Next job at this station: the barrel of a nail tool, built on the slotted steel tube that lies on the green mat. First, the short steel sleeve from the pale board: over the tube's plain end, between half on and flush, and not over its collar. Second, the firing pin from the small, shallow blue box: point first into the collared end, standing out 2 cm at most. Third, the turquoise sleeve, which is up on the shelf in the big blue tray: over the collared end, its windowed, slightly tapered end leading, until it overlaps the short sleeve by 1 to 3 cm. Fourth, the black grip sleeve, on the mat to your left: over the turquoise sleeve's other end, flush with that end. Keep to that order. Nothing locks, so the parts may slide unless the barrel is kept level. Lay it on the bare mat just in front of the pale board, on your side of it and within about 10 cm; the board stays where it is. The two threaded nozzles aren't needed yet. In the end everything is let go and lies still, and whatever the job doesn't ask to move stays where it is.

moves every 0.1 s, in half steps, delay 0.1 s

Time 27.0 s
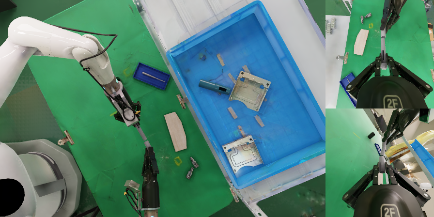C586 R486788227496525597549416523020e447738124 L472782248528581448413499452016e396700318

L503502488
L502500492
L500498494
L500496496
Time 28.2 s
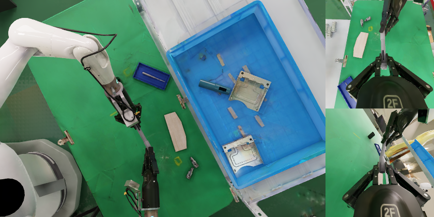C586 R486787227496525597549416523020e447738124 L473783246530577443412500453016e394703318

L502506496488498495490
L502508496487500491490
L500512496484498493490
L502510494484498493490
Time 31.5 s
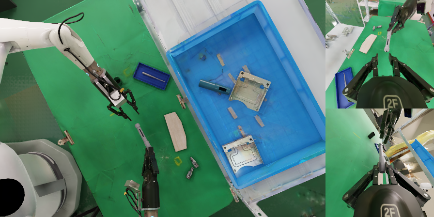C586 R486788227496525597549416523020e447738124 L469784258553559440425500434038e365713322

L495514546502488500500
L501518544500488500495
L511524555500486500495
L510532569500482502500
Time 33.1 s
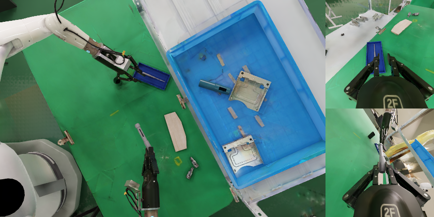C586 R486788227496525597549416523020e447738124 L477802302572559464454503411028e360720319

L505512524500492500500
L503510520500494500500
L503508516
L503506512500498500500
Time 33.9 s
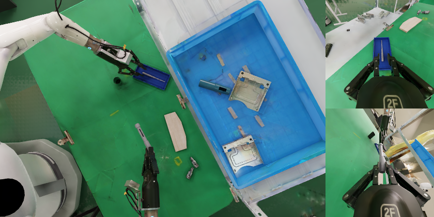C586 R486788227496525597549416523020e447738124 L479806310574559469460502408028e362722318

L502502504
hold
hold
hold
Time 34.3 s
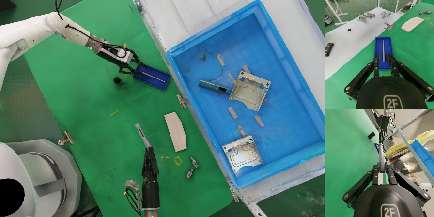C586 R486788227496525597549416523020e447738124 L479807311575559470461503408028e362723318

L500504498
L500510496
L500514496
L498516496
L498516496
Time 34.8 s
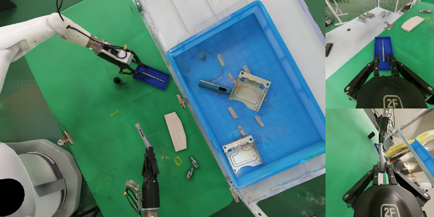C586 R486788227496525597549416523020e447738124 L479808310575559470461503408028e363724317

L498514496500498500500
L498516498
L500514500
L500514500
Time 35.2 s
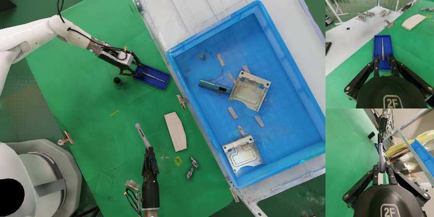C586 R486788227496525597549416523020e447738124 L479811310575559471462503408028e363725316

L500510498
L498510500
L498510500
L498508500
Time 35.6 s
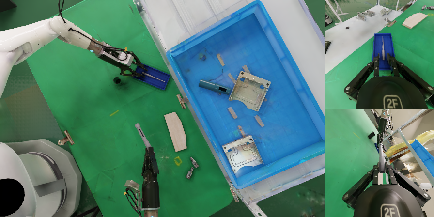C586 R486788227496525597549416523020e447738124 L480813310575559471462503408028e364727315

L500500500
hold
hold
L498504502
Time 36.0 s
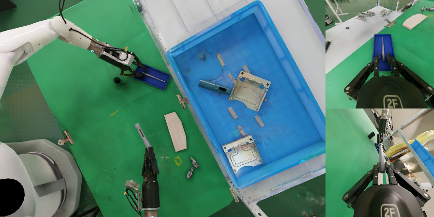C586 R486788227496525597549416523020e447738124 L480813310576559471462503408028e365727315

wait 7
L496500500
L494500500
L494500500500500498472
L498500498500500498472
L498502500498500500484
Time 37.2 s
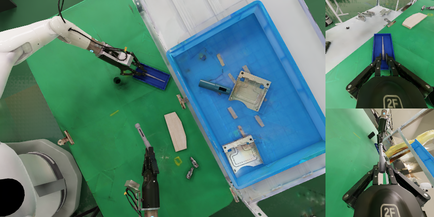C586 R486788227496525597549416523020e447738124 L479813310576559471462503408012e364727315

L500502500500500500494
L500500500500500500494
L498500500500500500494
L498494500
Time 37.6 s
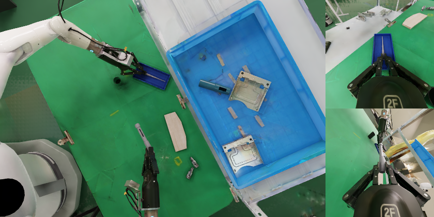C586 R486788227496525597549416523020e447738124 L479813310576558471462503408007e364727315

L500488500
L494472492500504500494
L489462483500508500494
L478450471502516500494
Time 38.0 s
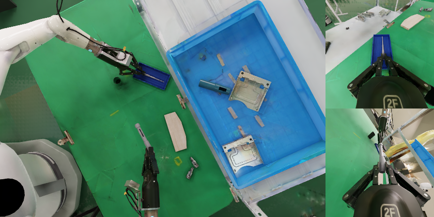C586 R486788227496525597549416523020e447738124 L478810309575559469460503408007e362724317

L466442458502524502494
L453438447502530502494
L446438439504534502494
L440442432504538502494
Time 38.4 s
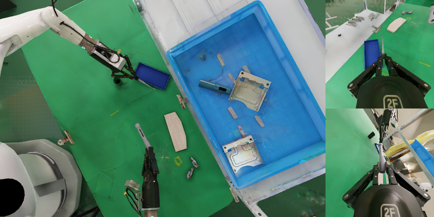C586 R486788227496525597549416523020e447738124 L469799299567561457444503417007e360717321

L442442432502538502494
L457454441502532502494
L473466454502526500494
L482474463502520500494
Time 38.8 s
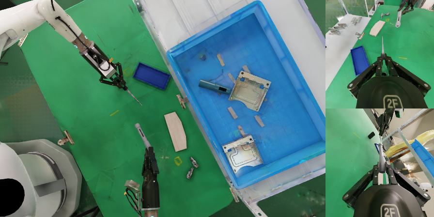C586 R486788227496525597549416523020e447738124 L458789287554563444426503433007e361711323

L488480471502514500494
L493484476500514500494
L495488478500514500494
L501490478500512500494
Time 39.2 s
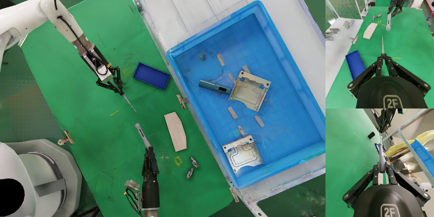C586 R486788227496525597549416523020e447738124 L455786282547564439419503441007e365709324

L499492482502510500494
L501492484502508500494
L501494488
L505496488500506500494
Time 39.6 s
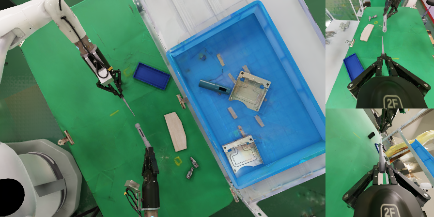C586 R486788227496525597549416523020e447738124 L455785279543564437416504446007e369709324

L505496486500508500494e528486502
L507494486500508500494e524484501
L506494492
L504494494
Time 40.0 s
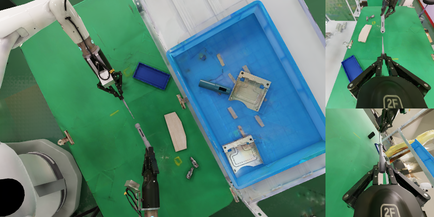C586 R486788227496525597549416523020e447738124 L455785277540565435413503450007e372707324

L502496496
L502496498
L502496496
L504496496
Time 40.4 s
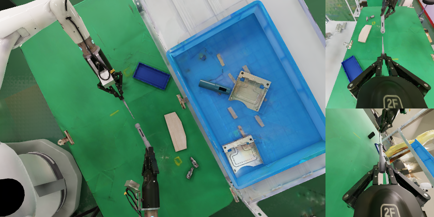C586 R486788227496525597549416523020e447738124 L455785277539565435413503450007e373707324

L502496498
hold
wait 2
L506500492498502500494
L511500485496504498494
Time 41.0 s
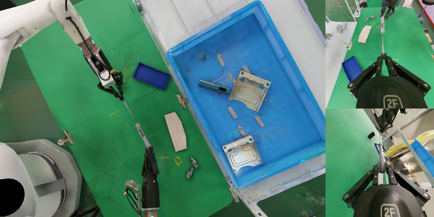C586 R486788227496525597549416523020e447738124 L456784276539565435413503451007e373707324

L511498479
L509500481
L509500479
L511502477
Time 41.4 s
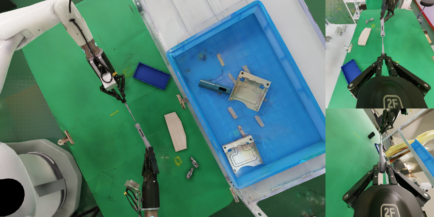C586 R486788227496525597549416523020e447738124 L458784273539563433412503452007e375708323

L514500471
L516500467e506492502
L516500467e508492500
L518496471
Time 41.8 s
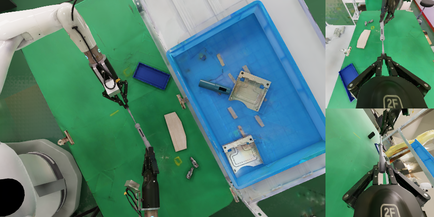C586 R486788227496525597549416523020e447738124 L461784267539563433412503452007e375708323

L516498475
L511502479
L509504485
L505508486
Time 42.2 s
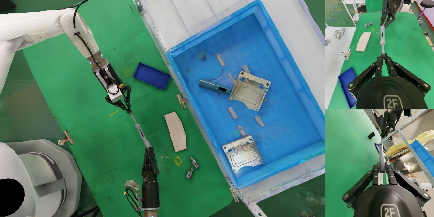C586 R486788227496525597549416523020e447738124 L464783262539563433412503452007e376708323

L505508488
L503508488
L503506490
L500508492
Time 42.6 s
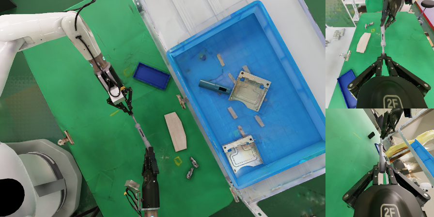C586 R486788227496525597549416523020e447738124 L465784260539563433412504452007e377708322

L500506492
L500506492
L502504494
L502504494
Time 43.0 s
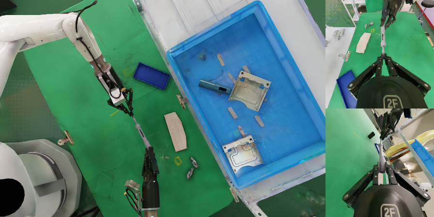C586 R486788227496525597549416523020e447738124 L466785259539563433412504452007e378709322

L500504496
L498504496
L498504494
L496504494
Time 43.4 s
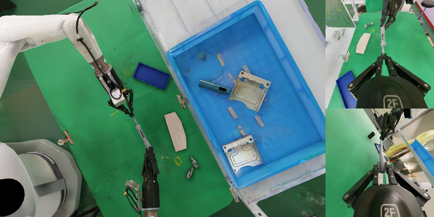C586 R486788227496525597549416523020e447738124 L466785258539563433412504452007e378709322

L498504496
L500504496
L502504496
L502504496498500500494
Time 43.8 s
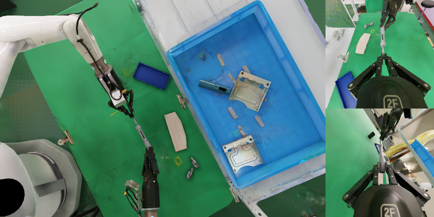C586 R486788227496525597549416523020e447738124 L467785257539563433412503452007e378709322

L500502496
hold
hold
hold
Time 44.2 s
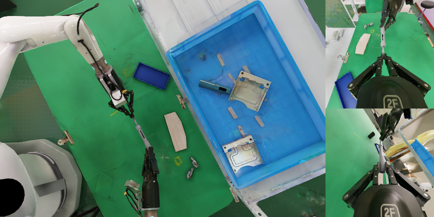C586 R486788227496525597549416523020e447738124 L467785257539562433412503452007e378709322

hold
L500500498502500502494
L502500498
L504500498
hold
L500502498
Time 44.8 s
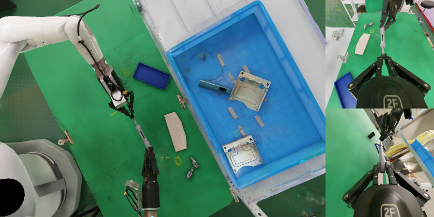C586 R486788227496525597549416523020e447738124 L467785256539563433412503452007e379709322

hold
L498502498
L498502498
L500504498
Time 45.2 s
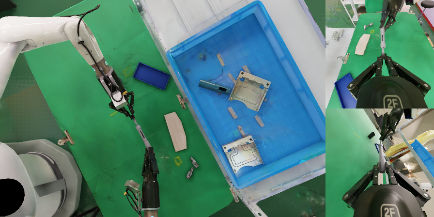C586 R486788227496525597549416523020e447738124 L467785256539563433412503452007e379709322

L502504500
L500502498
hold
hold
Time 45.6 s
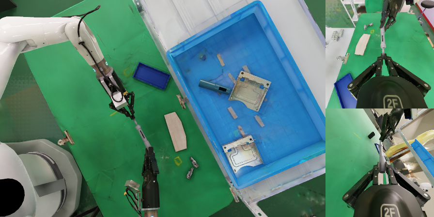C586 R486788227496525597549416523020e447738124 L467785256539563433412503452007e379709321

hold
hold
hold
hold
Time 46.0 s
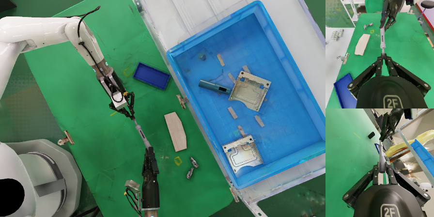C586 R486788227496525597549416523020e447738124 L467785255539563433412503452007e379710321

hold
L504502494498500498494
L507500486496500498494
L511500479494498498494
L513500479494500498494
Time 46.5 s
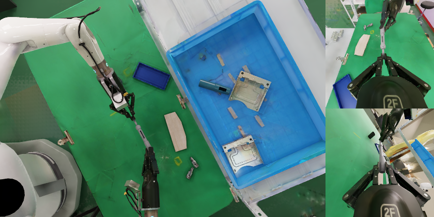C586 R486788227496525597549416524020e447738124 L468786254539562432412503452007e379710321

L511500481
L509498487496500498494
L507498488
L509498487
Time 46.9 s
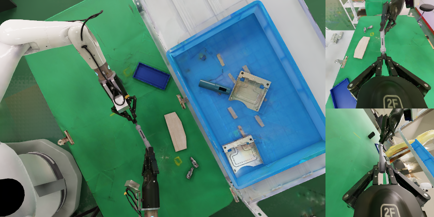C586 R486788227496525597549416523020e447738124 L470786251540560431412503452007e380712320

L509498485
L509498485
L507500490
L502500494
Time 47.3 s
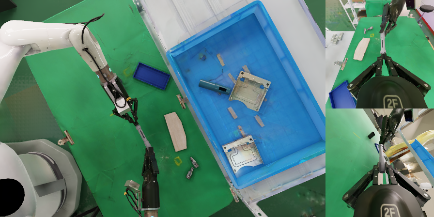C586 R486788227496525597549416523020e447738124 L471786249540560430412503452007e381713320

hold
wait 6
L502498498498500500520
L502498500498500500520
L500498500498500500515
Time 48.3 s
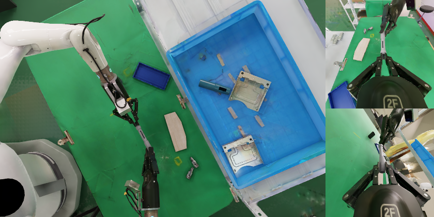C586 R486788227496525597549416524020e447738124 L471786248540559430412503452017e381713320

L502498504
L500492508500498500500
L497486510500496500500
L499468516502490498500
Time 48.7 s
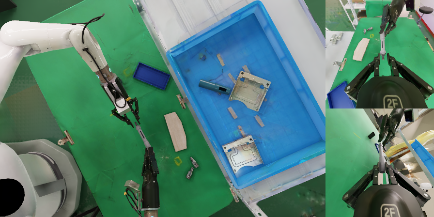C586 R486788227496525597549416524020e447738124 L471785248540559430413502451026e380712320

L505454522502486500500
L520440527502486500500
L533430526502484500500
L547420521502484500500
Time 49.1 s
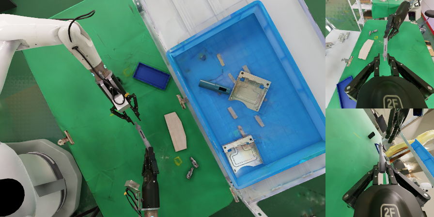C586 R486788227496525597549416523020e447738124 L473775252547559435418501443026e376707323

L559418520502484500500
L567416514504484500500
L567418512504486500500
L569414512504484498500
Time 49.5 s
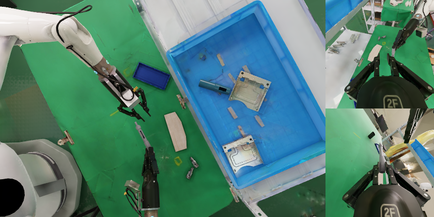C586 R486788227496525597549416523020e447738124 L486757255554561442426500432026e380697324

L567416514504482500500
L567416512504482498500
L567416512504482500500
L569424522504482500500
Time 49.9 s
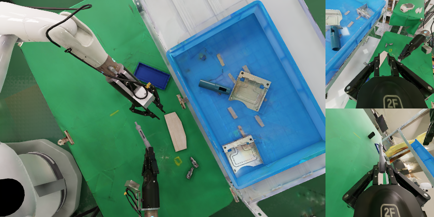C586 R486788227496525597549416523020e447738124 L500739258561562451437501422026e389686322

L572430528504482500500
L564454536504484502500
L556466537502488500500
L548474539502488502500
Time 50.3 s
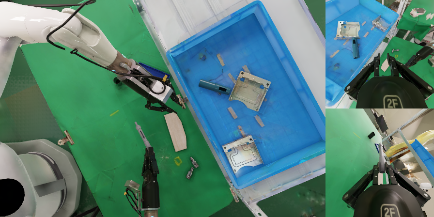C586 R486788227496525597549416523020e447738124 L515726263567562459447502415026e398675317

L552484541502488502500
L556492539502488500500
L552502541502488502500
L554508539502488502510
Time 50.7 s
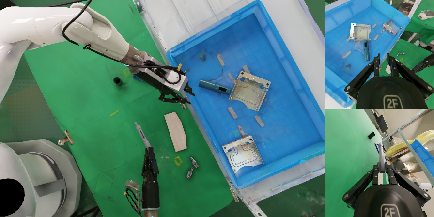C586 R486788227496525597549416523020e447738124 L526723272570563466455502411026e405672312

L556516537502488502510
L552520533502488502507
L529516518500492502500
L521516513500496500509
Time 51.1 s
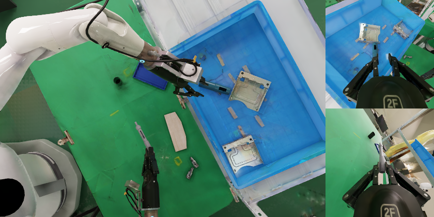C586 R486788227496525597549416523020e447738124 L537725278572564472462502408035e413671305

L527518518500494500509
L525518514500494502506
L521514509
L515512509500496502500
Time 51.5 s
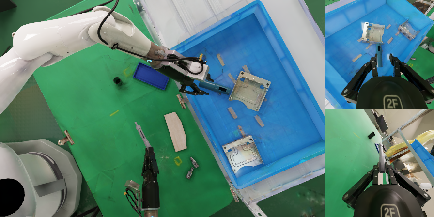C586 R486788227496525597549416523020e447738124 L542729282572564475465503406044e417672301

L510508503
L510508505
L510508509500498500500
L510506503500496500500e506504492
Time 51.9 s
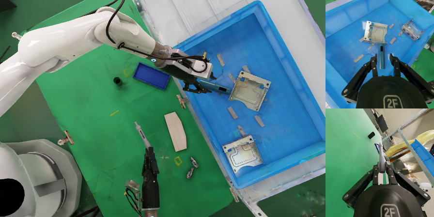C586 R486788227496525597549416523020e447738124 L544730284573565477467503406044e420671297

L512506505
L508506502
L502504500
hold
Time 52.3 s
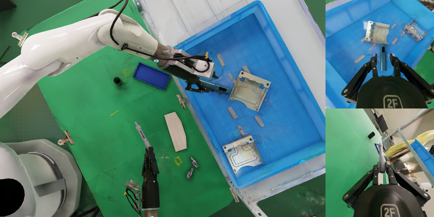C586 R486788227496525597549416523020e447738124 L546731285573565478469504405044e422672295

hold
hold
hold
L498510500
L496520502
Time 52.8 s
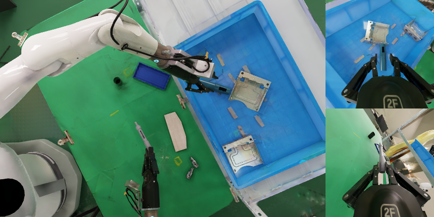C586 R486788227496525597549416523020e447738124 L546732284573565478468503405044e422672295

L494534506
L495544510
L496542508
L498534508
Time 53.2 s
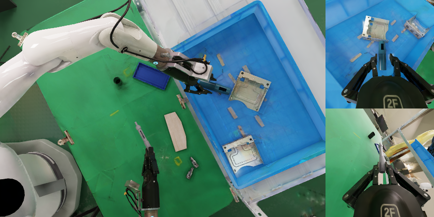C586 R486788227496525597549416523020e447738124 L546738284573564477468503405044e420677299

L500522506
L500514506
L500506504500500500460
L500504506500500502460
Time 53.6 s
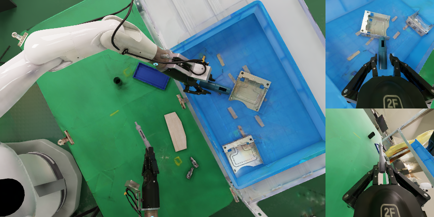C586 R486788227496525597549416523020e447738124 L545742284573565477468503405038e420679300

L498502502500500502469
L498502500500500500472e498500504
L498502504500500500472
L500504506500498500472
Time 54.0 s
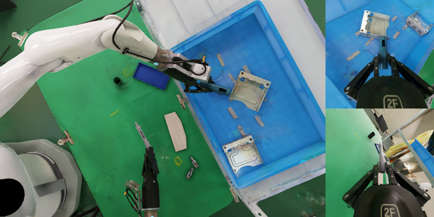C586 R486788227496525597549416523020e447738124 L545742284573565477468503405029e420679300

L498494502
L494488502
L486468501500502500490
L480450497
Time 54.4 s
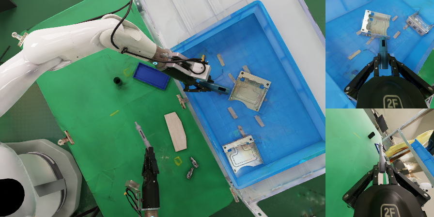C586 R486788227496525597549416523020e447738124 L544740284572565477468502405029e419678301

L469434486500506500490
L457428479502512502490
L449440477502512502490
L445452475500512500490
